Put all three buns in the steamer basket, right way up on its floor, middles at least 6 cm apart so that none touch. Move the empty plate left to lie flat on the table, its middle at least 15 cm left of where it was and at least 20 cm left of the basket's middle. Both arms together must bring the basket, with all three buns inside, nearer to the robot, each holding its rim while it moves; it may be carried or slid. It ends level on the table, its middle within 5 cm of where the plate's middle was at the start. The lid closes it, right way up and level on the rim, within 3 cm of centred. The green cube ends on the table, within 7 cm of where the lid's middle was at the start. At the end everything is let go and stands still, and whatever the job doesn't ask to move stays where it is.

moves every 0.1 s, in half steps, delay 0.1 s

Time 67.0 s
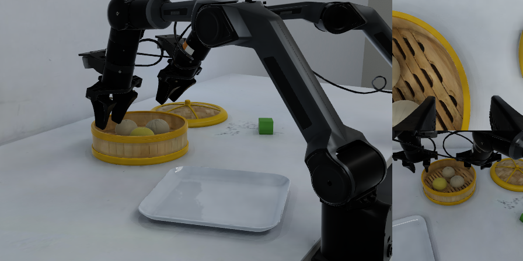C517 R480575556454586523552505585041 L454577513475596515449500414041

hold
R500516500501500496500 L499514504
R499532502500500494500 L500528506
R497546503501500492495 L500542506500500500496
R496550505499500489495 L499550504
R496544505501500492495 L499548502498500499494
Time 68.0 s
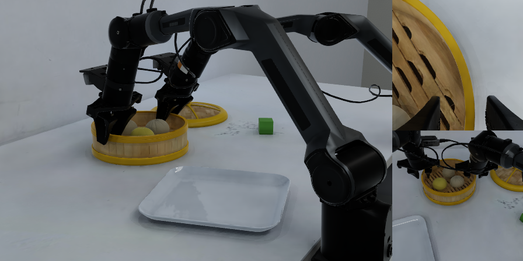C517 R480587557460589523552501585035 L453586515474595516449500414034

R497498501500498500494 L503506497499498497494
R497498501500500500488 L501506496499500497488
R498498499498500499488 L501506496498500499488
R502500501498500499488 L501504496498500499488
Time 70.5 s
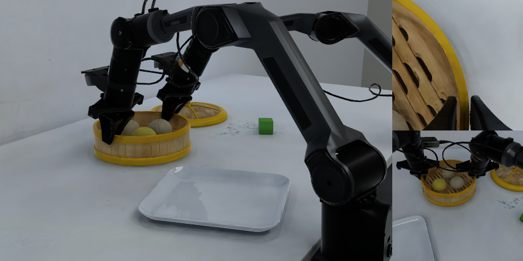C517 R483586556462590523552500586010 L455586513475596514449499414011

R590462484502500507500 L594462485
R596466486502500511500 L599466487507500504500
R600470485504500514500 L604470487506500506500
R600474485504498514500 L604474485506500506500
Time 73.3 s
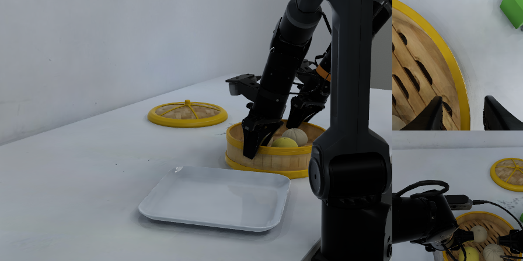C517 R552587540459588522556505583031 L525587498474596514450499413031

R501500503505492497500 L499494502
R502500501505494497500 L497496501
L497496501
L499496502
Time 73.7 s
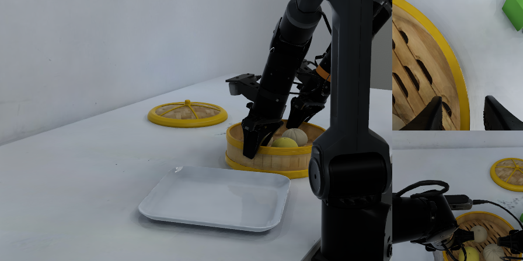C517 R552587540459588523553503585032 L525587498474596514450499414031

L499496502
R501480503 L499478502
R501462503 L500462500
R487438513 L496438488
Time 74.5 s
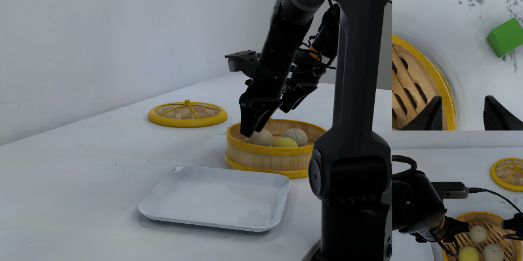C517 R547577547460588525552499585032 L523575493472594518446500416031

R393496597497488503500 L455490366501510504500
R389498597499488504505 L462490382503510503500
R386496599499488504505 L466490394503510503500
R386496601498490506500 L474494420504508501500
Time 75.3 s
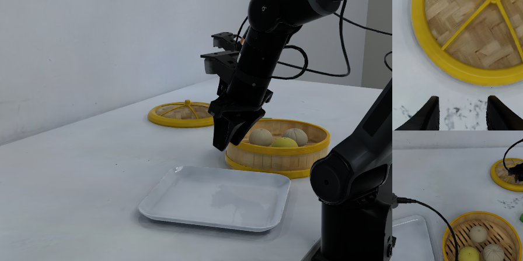C517 R513577583459589521543499590036 L511571461470593521438498421031

R400496595499492504505 L504502501
R413496582499494502500 L506502502
R426494570497494501500 L506502502
R455494540 L504502501
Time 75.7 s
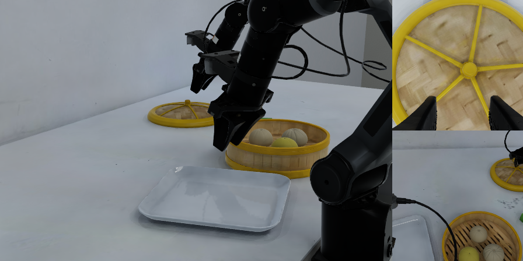C517 R497578600458589520539498592040 L511571461470593522438499422032

R478494516
R489494501
R491492497498500506500
R491492497498500506500
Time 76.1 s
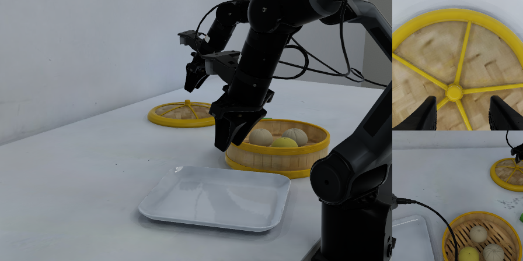C517 R494579604459589519538498592040 L512571461471593522438500421032

R491492497498500506500
R491492497
R492492499
R494492500
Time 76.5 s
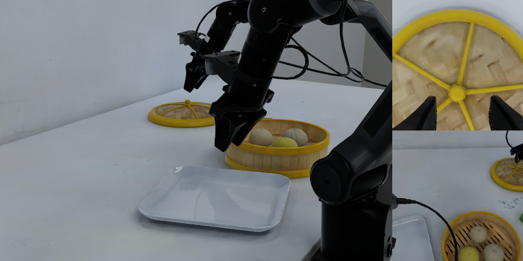C517 R494579604458589518538499592040 L512571461471593522438500421032

R496494501
hold
hold
hold
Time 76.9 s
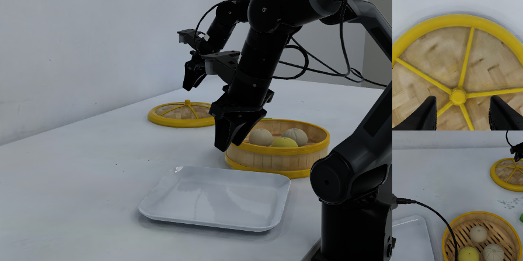C517 R493578604457588518538500592040 L512571461471593522438500421032

hold
R497516497
R496528494
R494542494
R496554492
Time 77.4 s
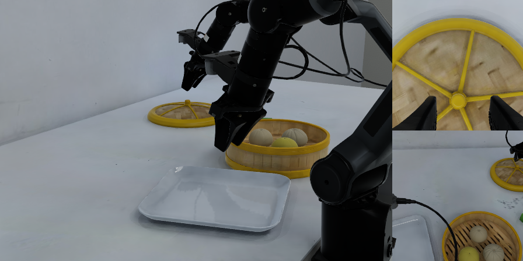C517 R492579604456588519538500592040 L512571461471593522438500421032

R496554492
R496548494
R497540495
R497538495
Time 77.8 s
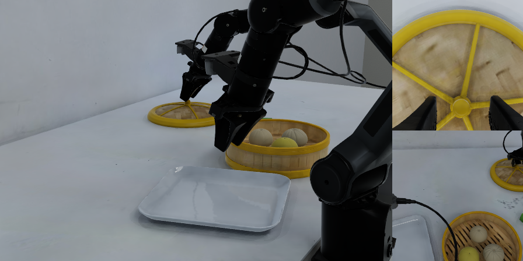C517 R491585604456588518538500593040 L512571461471593522438500421032

R499528496
R502520494
R502514494499502497460
R502510494499502497460
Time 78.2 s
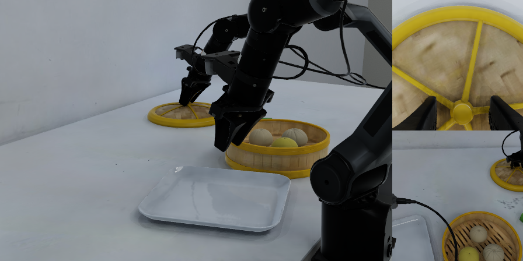C517 R491588604456588518538500593033 L512571461471593522438500421032

R504510495499500497476
R504512495499500497485
R504510495499500497485
R504510495499500497485
R504510495
R504510495
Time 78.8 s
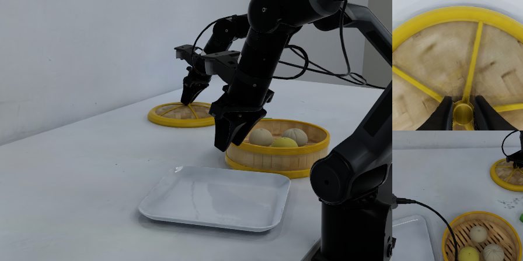C517 R490588604456588518539500592016 L512571461471593522438500421032

R504486495
R504464493
R517438474
R527412458
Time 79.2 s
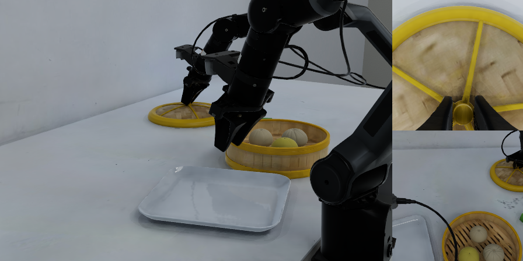C517 R491588603457589517538500592016 L512571461471593522438500421032

R534392444
R536380438504500508490
R543386430504500508490
R549398424502500507490
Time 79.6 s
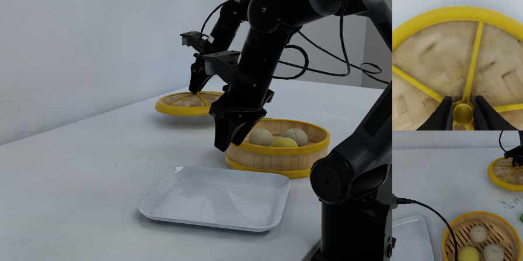C517 R497576592459590516537500593016 L512571461471593522438500421032

R555422413502498507490
R559444406503496505490
R559460402504494508490
R557468399503492510490
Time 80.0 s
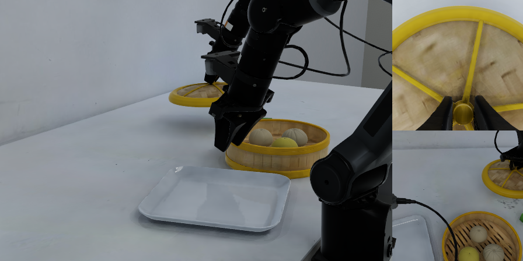C517 R508568575460591515535500594016 L512571461471593522438500421032

R555470400502492511490
R553470400501492511490
R552472397501492511490
R552472397501492511490
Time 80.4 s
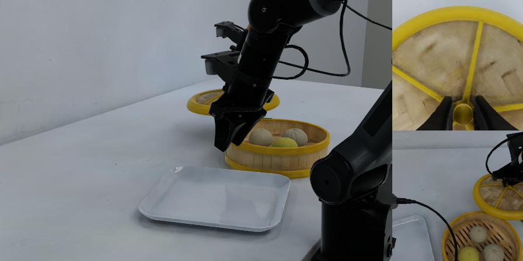C517 R519569557460591513529499596016 L512571461471593522438500421032

R554474398501492511490
R554474398501492511490
R554476398499494510490
R554476396499494510490
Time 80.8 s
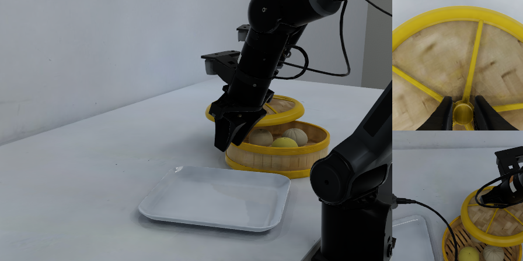C517 R530569538458590511523499597016 L512571461471593522438500421032

R552480403499494508490
R549482411499494508490
R532492443498498506490
R517502470498500506490
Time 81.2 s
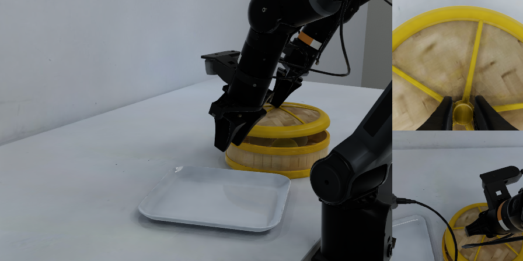C517 R539569520456589509518499598016 L512571461471593522438500421032

R503506492500502506490
R494508500500502506490
R490500499498502506490
R487494500
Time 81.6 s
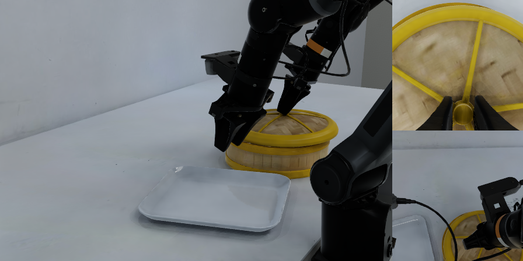C517 R542572518456589509519499598016 L512571461471593522438500421032

R489492501
R489492501
R489492501
R491490501
R491492501
R491492501
R493492502
R496494501
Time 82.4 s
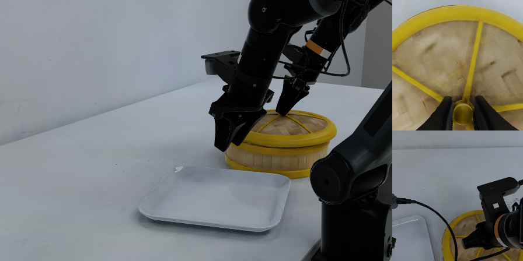C517 R541572517455589509519500598016 L512571461471593522438500421032

R497494501
R498496499
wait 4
R495496503
R490494503
R492498504
R497506501
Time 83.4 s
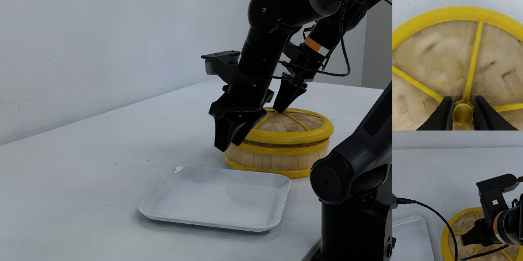C517 R540571518453588509518500598016 L512571461471593522438500421032

R502512501
R502514501
R502514501
R504512501
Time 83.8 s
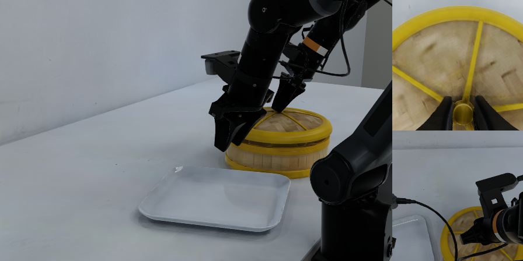C517 R539571517453588508518500598016 L512571461471593522438500421032

R504512501
R506512502
R505512504
R504510501
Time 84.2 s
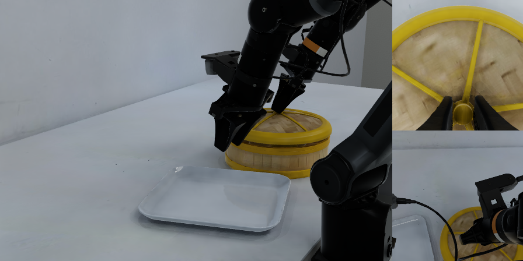C517 R539571517453588508518500598016 L512571461471593522438500421032

R502506501
hold
hold
hold
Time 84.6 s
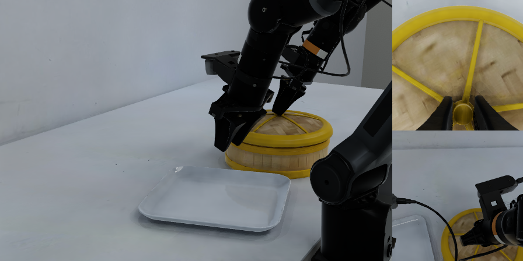C517 R540572518454588509518500598016 L512571461471593522438500421032

R500500500500500500535
R500500500500498500535
R500500500500500500526
R501500503500500500507
hold
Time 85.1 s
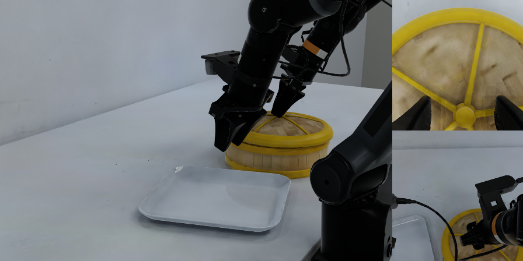C517 R539572517454588508518500598049 L512571461471593522438500421032

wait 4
R500478500
R500458500
R502446526501498498500
R505444554500494494500
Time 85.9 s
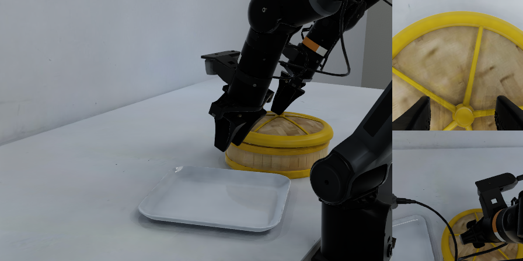C517 R539570518454588508518500598050 L512571461471593522438500421032

R507468597498490487500
R509492623498486482500
R510508639496482480500
R514516640497480478500
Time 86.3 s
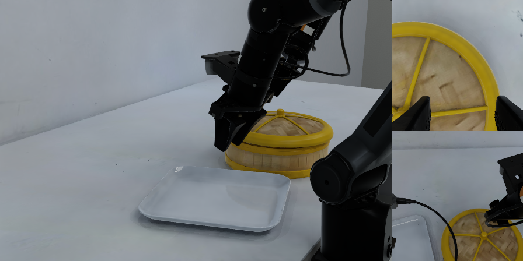C517 R540565536460592507514499599050 L512571461471593522438500421032

R512526633496480480500
R510536626498480482500
R503558596498484489500
R500576570496488492500
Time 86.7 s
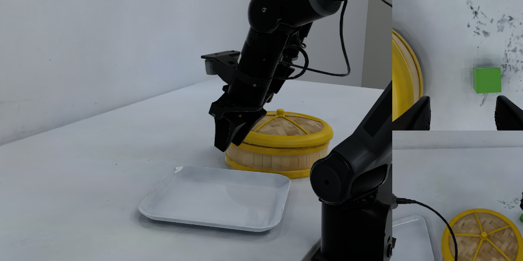C517 R542570560470595503505498600050 L512571461471593522438500421032

R496570537497494497500
R494560519
R494534506
R494516500
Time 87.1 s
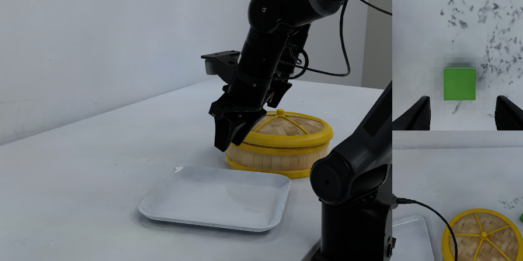C517 R542581568473596502501499600050 L512571461471593522438500421032

R496506499
R497504497
R497504495
R497504495
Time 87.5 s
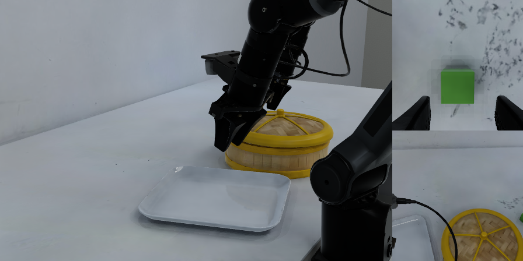C517 R542582568473596502501499600050 L512571461471593522438500421032

R497504495
R499504497
hold
hold
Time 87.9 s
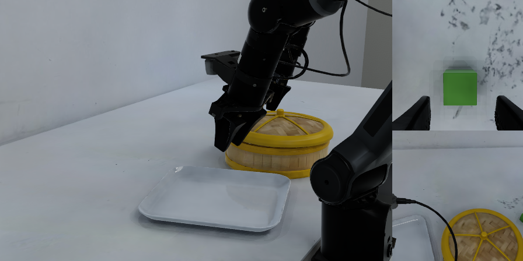C517 R542582567473596501501500600050 L512571461471593522438500421032

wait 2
R498518499
R497534497
R494550498
R492558497
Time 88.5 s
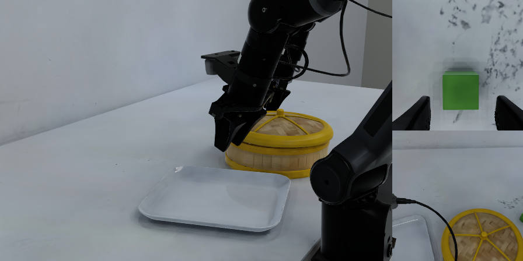C517 R542586567473596501502500600050 L512571461471593522438500421032

R490552499
R490546499
R492526499
R496510501
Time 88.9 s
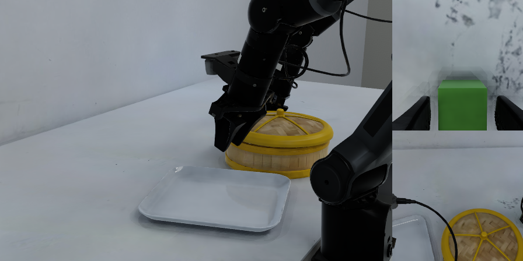C517 R541595567473596500502500600050 L512571461471593522438500421032

R498502499499500502472
R498500499499500502472
R498500499500500500486
R500498500500500500492
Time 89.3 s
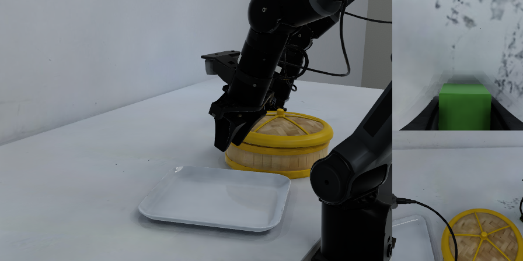C517 R540596567473596500502500600031 L512571461471593522438500421032

R500498500500500500492
R500498500500500500492
R491478508
R485458514
R456450536
R435448556
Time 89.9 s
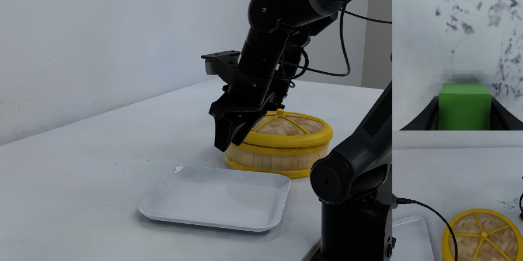C517 R538593568473596500502501600031 L512571461471593522438500421032

R408466579501500503490
R396486589501500503490
R388496595499502502490
R386498594499502502490
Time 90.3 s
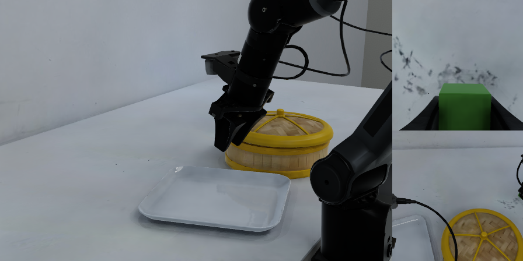C517 R522588581471596501502500600031 L512571461471593522438500421032

R395498587
R405500580499500502490
R431512559
R452524541
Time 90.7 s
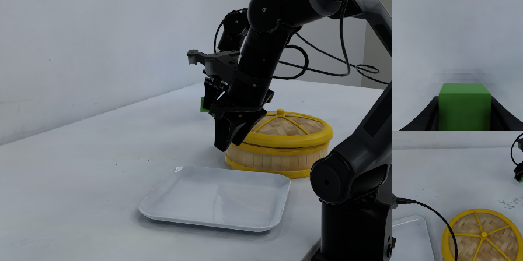C517 R503589596469595502504499600031 L512571461471593522438500421032

R471526524
R480524516
R489510509
R494498504
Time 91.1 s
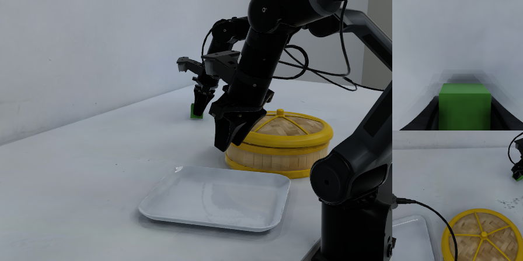C517 R498595601470595501504500600031 L512571461471593522438500421032

R499492502
R499492502
R499492502
R499492502
R499492502
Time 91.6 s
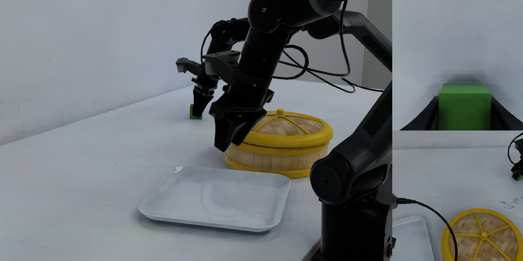C517 R498595601470595501504500600031 L512571461471593522438500421032

R499494502
R500496500
hold
hold
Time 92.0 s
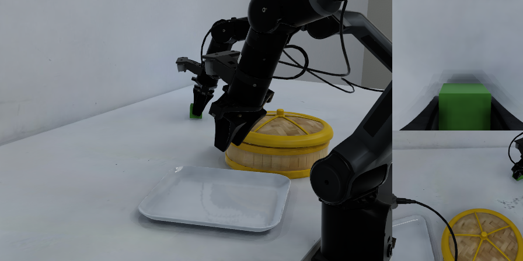C517 R498595601470595501503500600031 L512571461471593522438500421032

R500498500500502500530
R500498500500502500530
R500498500500502500519
hold
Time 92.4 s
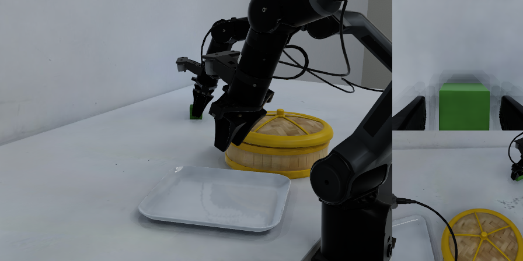C517 R498595601470595501503500600058 L512571461471593522438500421032

hold
hold
hold
hold
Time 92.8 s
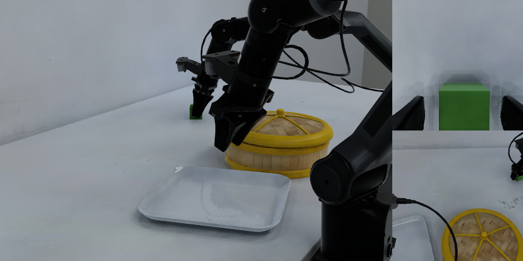C517 R498595601470595501504500600059 L512571461471593522438500421032

hold
R506482500
R511468499
R520440498503498505500
R528424499503498505500
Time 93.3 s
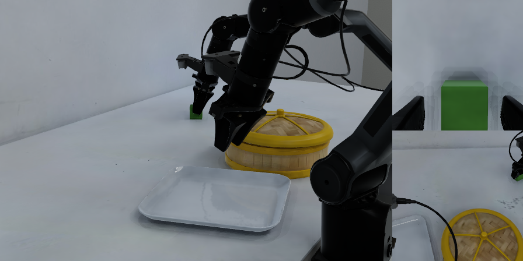C517 R498592601469595501504500600059 L512571461471593522438500421032

R530418500504500508500
R530420500504500508500
R526438498502498507500
R520454498503498505500
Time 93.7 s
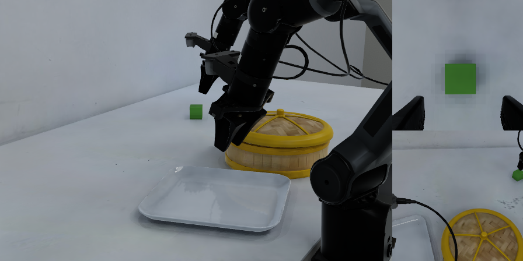C517 R503577601465594503505498600059 L512571461471593522438500421032

R513478498
R508494496
R505502497
R503504497
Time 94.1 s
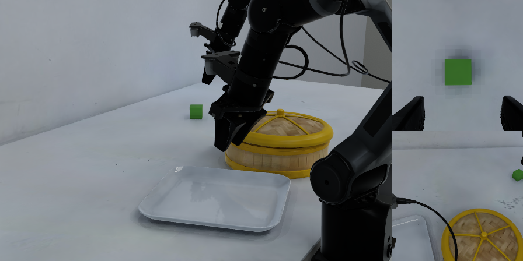C517 R504573601463593504505497600059 L512571461471593522438500421032

R503502499
hold
hold
hold
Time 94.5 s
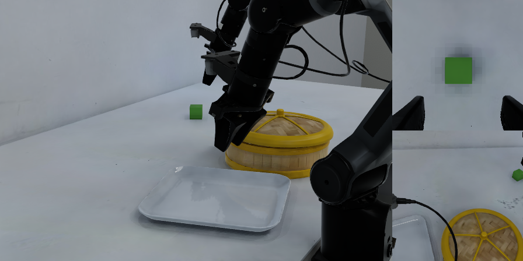C517 R504573601463593504504497600059 L512571461471593522438500421032

hold
hold
hold
hold
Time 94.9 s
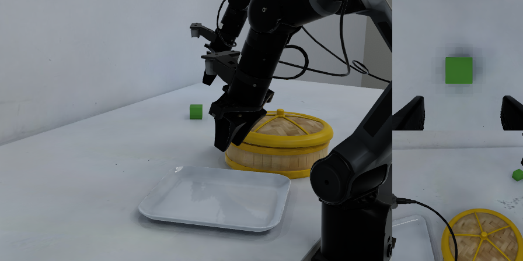C517 R505573601463593504504497600059 L512571461471593522438500421032

hold
hold
hold
hold
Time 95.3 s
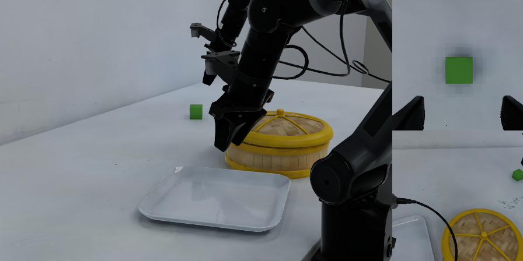C517 R505573601463593504504497600059 L512571461471593522438500421032

hold
hold
hold
hold
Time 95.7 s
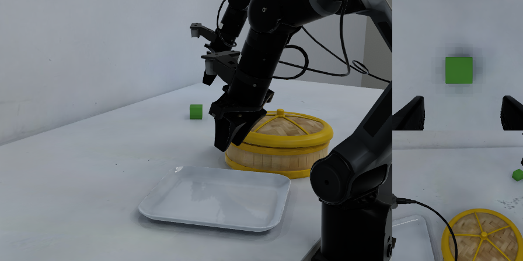C517 R505573601463593504504497600059 L512571461471593522438500421032

done
